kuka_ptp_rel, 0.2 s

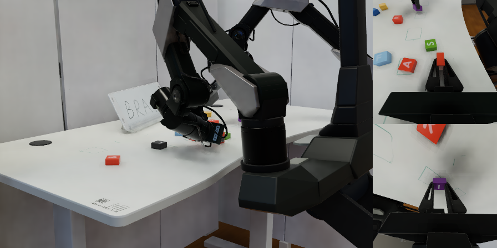R joints 28 133 -87 41 -3 -7, 336 -155 31, -5 -4 -100, 58 -82 0, 29. L joints -17 141 -25 -63 -59 56, 250 100 15, 0 -91 -41, -100 1 -1, 14. Camera -392 1036 283, 61 -77 -20, -78 -62 0

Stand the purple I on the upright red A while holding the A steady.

R: PTP_REL {A1 2.87, A2 -5.50, A3 9.50, A4 -10.97, A5 -0.34, A6 5.99}
R: GRIP(0.0)
L: PTP_REL {A1 0.00, A2 0.03, A3 0.00, A4 0.00, A5 -0.05, A6 0.01}
L: GRIP(0.0)
